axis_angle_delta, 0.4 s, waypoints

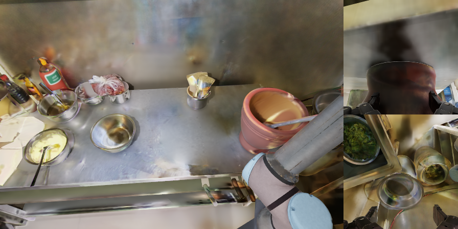R 375 -286 487, 50 -1 -87, -2 100 -3, 87. L 419 228 68, -15 88 -45, -99 -16 1, 79. Camera -225 551 866, 59 22 -78, 33 -94 -2

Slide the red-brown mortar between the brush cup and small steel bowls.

right gripper: 8.7
left position: -0.6 3.6 0.2; rotation: 0.70 -0.12 -0.71 0.6; gripper: 7.9
